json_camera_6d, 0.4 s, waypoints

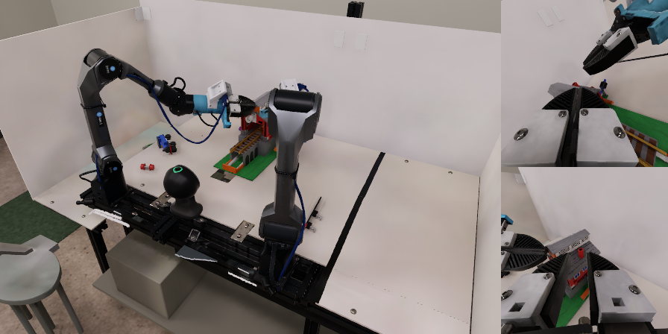R 91 -200 1163, -23 -33 92, 97 -13 20, 26. L 2 -202 1178, 95 -1 31, 15 90 -42, 0. Camera 840, 0 -82 -57
{"right": {"position": [0.091, -0.200, 1.163], "rotation": [-0.053, -0.935, -0.350, 0.972, -0.128, 0.195], "gripper": 0.026}, "left": {"position": [0.002, -0.202, 1.178], "rotation": [0.272, -0.445, -0.854, 0.148, 0.896, -0.419], "gripper": 0.000}}

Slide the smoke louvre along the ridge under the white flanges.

{"right": {"position": [0.091, -0.200, 1.163], "rotation": [-0.048, -0.937, -0.347, 0.974, -0.122, 0.192], "gripper": 0.027}, "left": {"position": [-0.033, -0.189, 1.159], "rotation": [0.277, -0.455, -0.846, 0.160, 0.890, -0.427], "gripper": 0.000}}
